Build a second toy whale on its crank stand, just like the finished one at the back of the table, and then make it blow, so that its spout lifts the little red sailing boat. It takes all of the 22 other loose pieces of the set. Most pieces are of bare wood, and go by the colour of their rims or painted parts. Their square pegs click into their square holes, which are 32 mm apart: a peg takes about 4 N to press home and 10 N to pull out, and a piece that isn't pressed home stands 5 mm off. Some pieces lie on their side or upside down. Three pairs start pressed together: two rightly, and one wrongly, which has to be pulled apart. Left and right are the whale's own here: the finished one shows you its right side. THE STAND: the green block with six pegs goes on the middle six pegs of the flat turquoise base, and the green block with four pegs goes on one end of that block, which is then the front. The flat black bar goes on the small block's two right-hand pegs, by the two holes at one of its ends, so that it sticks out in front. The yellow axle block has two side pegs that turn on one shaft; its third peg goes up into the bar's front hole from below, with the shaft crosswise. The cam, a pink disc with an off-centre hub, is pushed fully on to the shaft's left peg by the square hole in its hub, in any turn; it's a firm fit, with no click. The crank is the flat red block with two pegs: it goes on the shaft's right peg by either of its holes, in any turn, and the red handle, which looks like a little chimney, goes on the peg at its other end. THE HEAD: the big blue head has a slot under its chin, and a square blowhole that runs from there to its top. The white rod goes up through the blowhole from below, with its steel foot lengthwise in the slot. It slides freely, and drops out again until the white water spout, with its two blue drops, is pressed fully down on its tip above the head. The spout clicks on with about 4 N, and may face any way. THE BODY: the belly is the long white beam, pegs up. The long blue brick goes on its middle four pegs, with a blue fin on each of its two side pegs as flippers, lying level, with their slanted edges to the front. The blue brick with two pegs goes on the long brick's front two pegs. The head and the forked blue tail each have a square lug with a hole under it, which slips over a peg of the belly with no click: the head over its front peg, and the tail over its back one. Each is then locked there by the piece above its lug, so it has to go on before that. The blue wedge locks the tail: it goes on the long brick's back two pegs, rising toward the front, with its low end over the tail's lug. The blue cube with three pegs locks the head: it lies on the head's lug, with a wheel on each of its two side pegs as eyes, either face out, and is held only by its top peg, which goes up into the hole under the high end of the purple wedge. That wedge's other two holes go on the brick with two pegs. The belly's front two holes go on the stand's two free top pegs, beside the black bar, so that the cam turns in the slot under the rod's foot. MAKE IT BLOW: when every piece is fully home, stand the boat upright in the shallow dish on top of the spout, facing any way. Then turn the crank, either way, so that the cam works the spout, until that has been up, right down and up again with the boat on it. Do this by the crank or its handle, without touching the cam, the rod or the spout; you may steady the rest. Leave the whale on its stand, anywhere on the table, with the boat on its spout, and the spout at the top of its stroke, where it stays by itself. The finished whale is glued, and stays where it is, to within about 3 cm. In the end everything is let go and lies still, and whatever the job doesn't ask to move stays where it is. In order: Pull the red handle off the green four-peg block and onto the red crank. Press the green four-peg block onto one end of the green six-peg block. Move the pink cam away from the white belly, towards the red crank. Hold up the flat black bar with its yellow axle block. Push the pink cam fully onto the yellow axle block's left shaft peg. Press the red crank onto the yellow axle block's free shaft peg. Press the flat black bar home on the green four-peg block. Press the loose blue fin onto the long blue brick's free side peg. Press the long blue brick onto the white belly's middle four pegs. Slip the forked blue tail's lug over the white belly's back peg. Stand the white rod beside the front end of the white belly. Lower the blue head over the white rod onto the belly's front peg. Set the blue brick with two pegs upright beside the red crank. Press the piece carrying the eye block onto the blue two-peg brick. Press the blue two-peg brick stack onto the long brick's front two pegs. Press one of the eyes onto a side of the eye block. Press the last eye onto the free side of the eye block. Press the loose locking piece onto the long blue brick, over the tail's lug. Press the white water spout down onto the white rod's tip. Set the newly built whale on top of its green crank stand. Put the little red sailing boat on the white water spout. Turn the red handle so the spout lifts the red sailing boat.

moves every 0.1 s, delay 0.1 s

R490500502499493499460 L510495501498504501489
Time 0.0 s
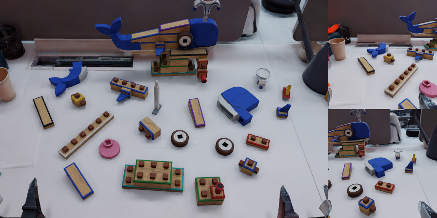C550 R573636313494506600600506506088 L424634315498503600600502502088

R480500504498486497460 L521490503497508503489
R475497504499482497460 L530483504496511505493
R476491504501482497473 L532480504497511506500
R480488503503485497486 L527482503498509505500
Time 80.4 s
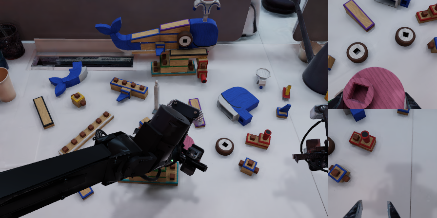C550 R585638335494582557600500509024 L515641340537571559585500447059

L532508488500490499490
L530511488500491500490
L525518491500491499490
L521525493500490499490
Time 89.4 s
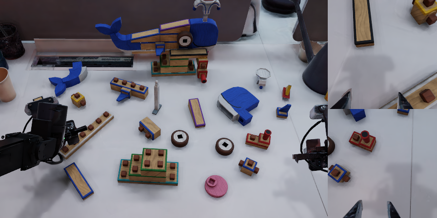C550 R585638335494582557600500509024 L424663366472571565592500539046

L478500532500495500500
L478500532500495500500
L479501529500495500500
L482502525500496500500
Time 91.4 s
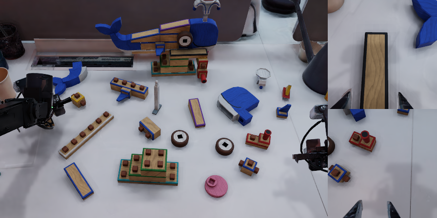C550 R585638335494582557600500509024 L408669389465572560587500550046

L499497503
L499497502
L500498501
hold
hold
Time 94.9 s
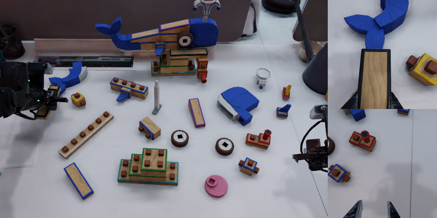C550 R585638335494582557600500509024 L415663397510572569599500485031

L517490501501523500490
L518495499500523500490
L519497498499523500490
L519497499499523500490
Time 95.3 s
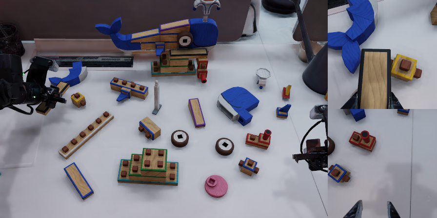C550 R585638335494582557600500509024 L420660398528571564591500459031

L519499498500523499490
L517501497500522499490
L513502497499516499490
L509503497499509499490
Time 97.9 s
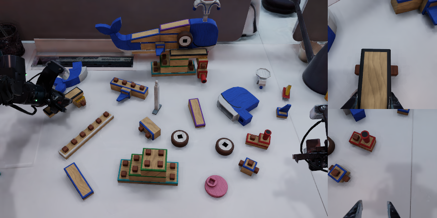C550 R585638335494582557600500509024 L427665398546571554577499436031

L499500500
L499501500
L499502500
L499503500
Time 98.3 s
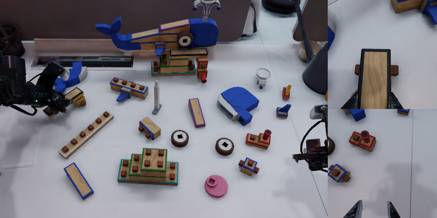C550 R585638335494582557600500509024 L427666398546570554577499436031

L500503500
L500503500
L499503500
L499503500
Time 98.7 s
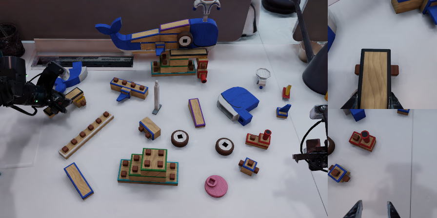C550 R585638335494582557600500509024 L427666398546570555577499436031

L499503500
L499502500
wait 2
L499511497498499501490
L498521493495499502490
L496526490492498503490
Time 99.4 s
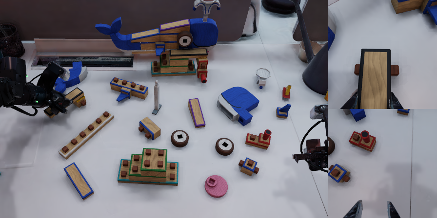C550 R585638335494582557600500509024 L427667398546570555577499436031

L494531487490497504490
L494531485489497504490
L494533484488497504490
L494532484488497504490
L494532485489497504490
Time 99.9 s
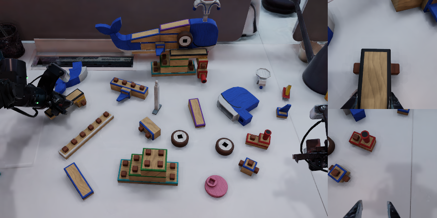C550 R585638335494582557600500509024 L427668398547570554577498436031

L497513493495498503490
L500495501501500502490
L500498500
hold
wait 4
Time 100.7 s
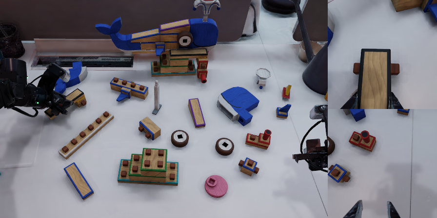C550 R585638335494582557600500509024 L427668398546570554577499436031

hold
hold
hold
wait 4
R491505498502503499540 L500489499
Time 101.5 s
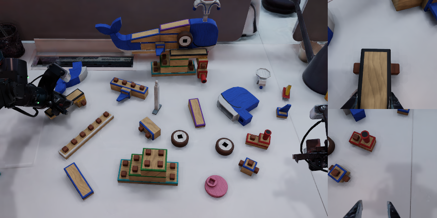C550 R585638335494582557600500509024 L427668398546570554577500436031

R482510495504506499540 L501477498
R473513494506509499536 L504473495496498497490
R472513495508512499518 L509470495494497493490
R475511496508511500507 L510475495494497491490
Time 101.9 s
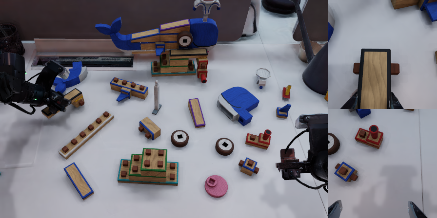C550 R574644332500579561600498502072 L427662395545574550579494439031

R477511496509512500500 L512480491493496490490
R474512495509513499500 L513481489492496490490
R471514494509513499500 L514479490492496490490
R472513495510514499500 L515480490492496489490
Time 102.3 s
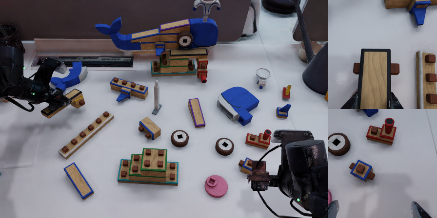C550 R563650329509573567600496491073 L429658391547577543582480446031

R473514495510515499500 L515481488492496489490
R473514494510515500500 L515482488492496489490
R473513493510514500500 L515482488492496489490
R473513493510514499500 L516482488492496488490
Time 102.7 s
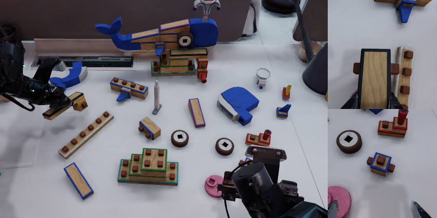C550 R551656326519566572597496477073 L433655385552578535583465456031

R473514493510514499500 L516483488492496488490
R473512494511515499500 L516482488492495488490
R473513493511514499500 L516482487491495488490
R478511493509513499500 L515483488492496489490
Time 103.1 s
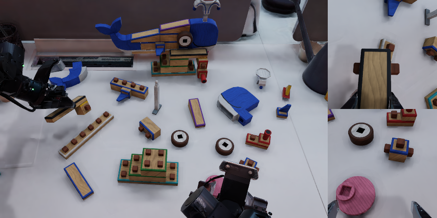C550 R539663323531558575593497464073 L437652379557577528581451468031

R481512496509512498500 L517484484490495488490
R483514499509512498500 L519482482488494486490
R494513505507508498500 L521480480486493485490
R505509511505504498500 L521481479485492484490
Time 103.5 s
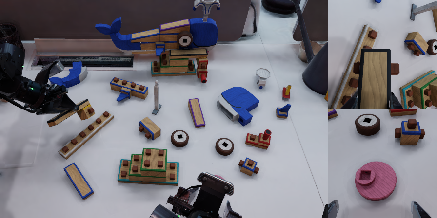C550 R531669322540553575588500453073 L441648372564574520577438485031

R507501511504502498500 L522482480485492485490
R504499505502500497500 L523481481485492484490
R503497501502500497500 L526481483485492484490
R503497501502500497500 L527481484485492484490
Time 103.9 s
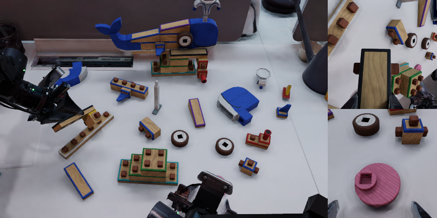C550 R532670324540552575587502451073 L448645364572568512568427508031

R504497500502500497500 L528481487485492485490
R504497500502500496500 L529481489484492484490
R503498500 L530482491484492484490
L531482492484492484490
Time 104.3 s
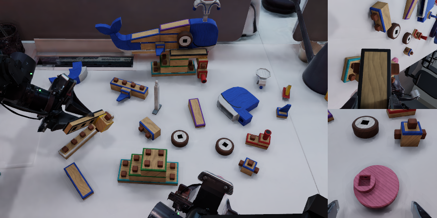C550 R532670324542550576587501451073 L457641358580560506555423531031

L532482496485492484490
L533482498485492484490
L532483499485492484490
L531482499485492484490
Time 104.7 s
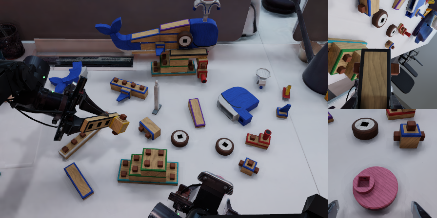C550 R533670324542549576587500451073 L468638356587550504541425552031

L521484501491495488490
L519484502493496489490
L518485500493496489490
L519485500493496489490
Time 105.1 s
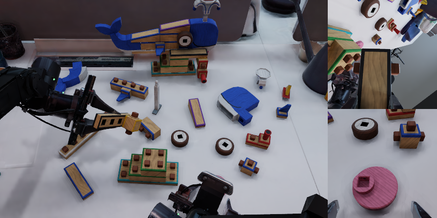C550 R533670324542549576587500451073 L474637355590542505529430565031

L516485500495498490490
L513486501496499491490
L511487500497499491490
L511487499497499492490
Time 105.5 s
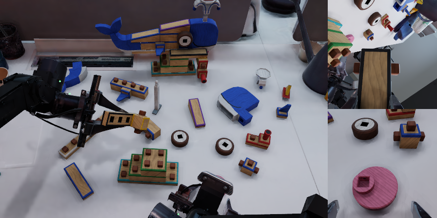C550 R533670324542549576587500452073 L478636355592538506522434572031

L511486499498499492490
L512486499498500492490
L510487500499501492490
L506489500500501494490
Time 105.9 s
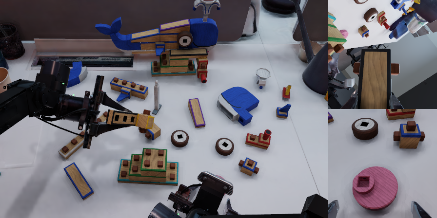C550 R533670324542549576587500452073 L481635355594534507517437576031

L503490499501502495490
L503490499502502495490
L503490499502502495490
L503490499502502495490
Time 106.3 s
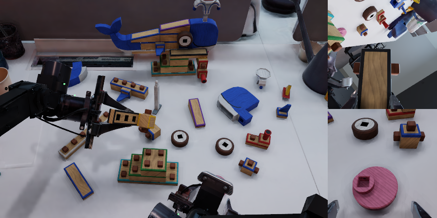C550 R533670324542549576587500452073 L482634355594533507516437576031

L502492499502502497490
L501495500
L501497500
hold
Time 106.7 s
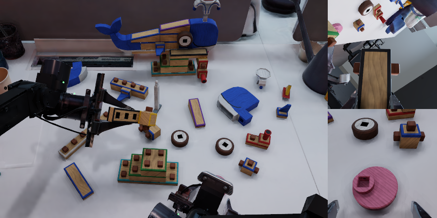C550 R533670324542549576587500452073 L482632355595530506516436575031

hold
hold
R504505508
R508509516
R508510518
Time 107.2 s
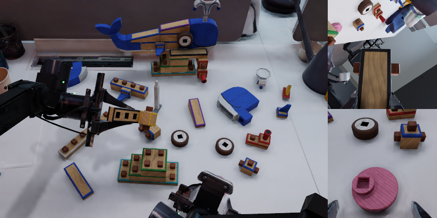C550 R535671327543549576587499451073 L482632355595530506516436575031

R504509516500499502500
R502508512499498502500
R501507510499498502500
R500505507
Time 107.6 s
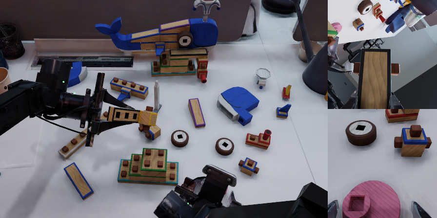C550 R537674331543548576588499452073 L482632355595530506516436575031

R498504504
R498503502499499502474
R498503501499500502474
R498503501499500502484
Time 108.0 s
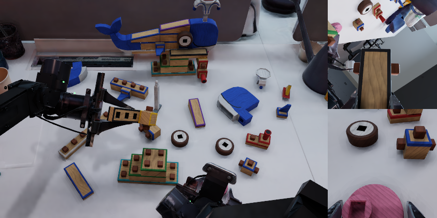C550 R537674332542548577588499452059 L482632355595530506516436575031

R498503500499500502489
R499503500499500502489
R499503500499500502489
R498492500 L509501500
R498481500 L518500500
R499473500497494504490 L524501501
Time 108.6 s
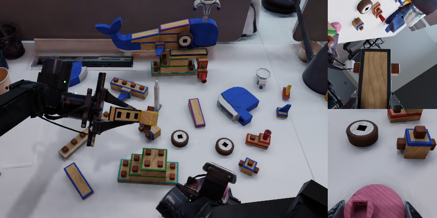C550 R537672332541551576588499453058 L486631354596529505516435575031

R500470501497488507490 L523502502
R499473501495484508490 L519502504500497501490
R497475502495483508490 L517502504500497501490
R496475501495482508490 L509502504501497501490
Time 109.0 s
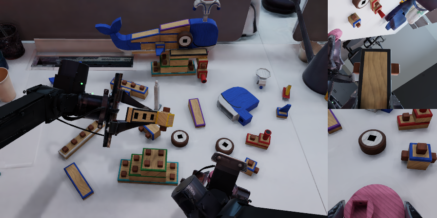C550 R537663332523560577594507467058 L494631354596529504516435575031

R497475501495482508490 L503503504
R495476502495481508490 L498503504500497502490
R494477501494481508490 L498502504
R489480503494481508490 L498502504
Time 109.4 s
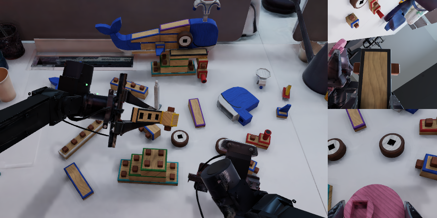C550 R536655332498567574598517487058 L495631354596529505516435575031

R484480506494481509490 L498502503
R479483509495481509490 L498501502
R478486509495482509490
R477490510495482509490
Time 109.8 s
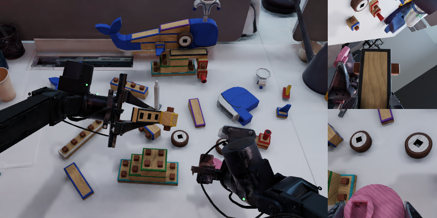C550 R530650335475572564596528506058 L495632355595530506515436575031

R477492510495481509490
R477493510496481510490
R476494510496481510490
R476494510495481510490
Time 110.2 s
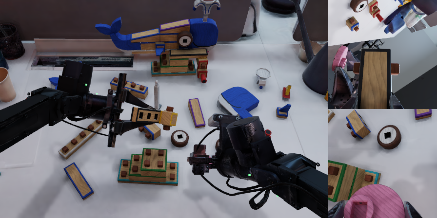C550 R522649339453573550588541522058 L495632355595530507515435575031

R476494510495481510490
R476494509496481511490
R476494509496481511490
R476494509496481511490
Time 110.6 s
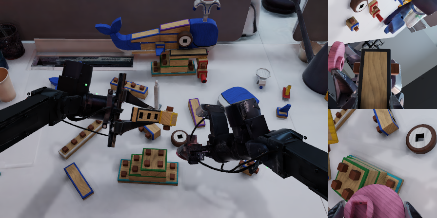C550 R514649343435570531576554536058 L495632355595530507515435575031

R477493508496481510490
R485494504498487507490
R487493502498489506490
R487493504498489507490
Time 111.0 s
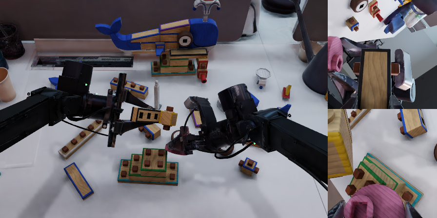C550 R508649346426565516564563544058 L495632355595530507515435575031

R487493505498489507490
R490494502498491506490
R492492502499493505490
R493491503500494504490
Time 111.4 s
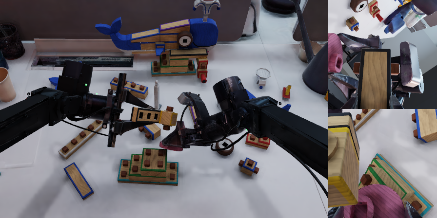C550 R505649348421561506556569547058 L495632355595530507515435575031

R494491504500494504490
R494491504500494504490
R495492502500495504490
R497493500500497503490
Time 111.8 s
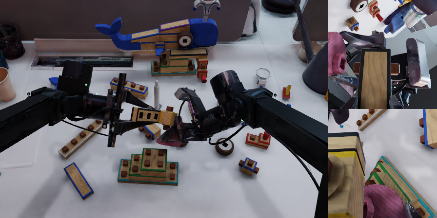C550 R504647350419559501552571548058 L495632355595530507515435575031

R497493499501498502490
R497494500501498502490
R497494500502498502490
R498494499501498502490
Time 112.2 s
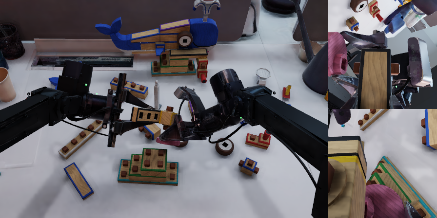C550 R503647350419558500551571549058 L495632355595530507515435575031

R498495499
R499496500
R499498500
hold
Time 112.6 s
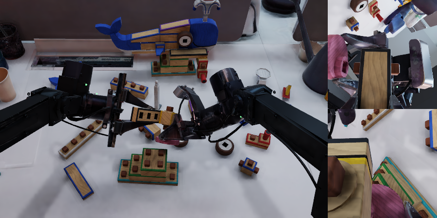C550 R503646350418557500550571550058 L495632355595530507515435575031

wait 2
R500497502501503501490
R500494505502505502490
R500494506502504501490
R501494506502503500490
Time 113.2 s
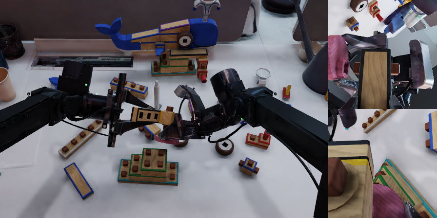C550 R503645351417556502550572549058 L495632355595530507515435575031

R502497504
R502497504
R502497505
R502497505
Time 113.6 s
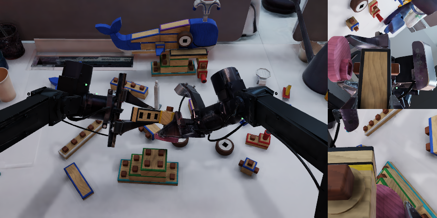C550 R503644351417555503549572549058 L495632355595530507515435575031

R503497505
R504498505
R504499505
R503500506
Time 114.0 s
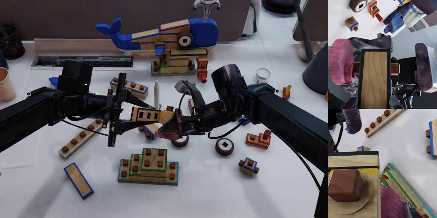C550 R503643352417556503550572549058 L495632355595530507515435574031

R503500505
R503500505
R503500505
R503500505
R503500505
R503500505
R503500505
R503500505
R503500504
R502500504
R502500503
R502500503
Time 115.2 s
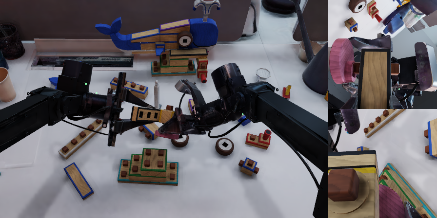C550 R503643352417556503550572548058 L495632355595530508515435574031

R501500503
hold
hold
R499500498
